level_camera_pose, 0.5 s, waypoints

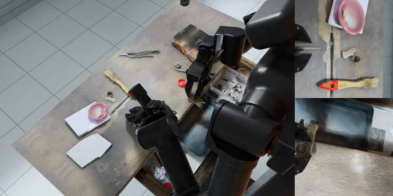R 192 994 673, -11 97 -22, -89 0 46, 22. L -73 1000 579, -52 74 42, 63 0 78, 18. Camera 1026, 0 83 55, 100 0 0
R548748418489597478411500546022 L482750395448574542563500578018

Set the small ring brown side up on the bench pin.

R548748418489597478411500546012 L481753395448575541562500578018
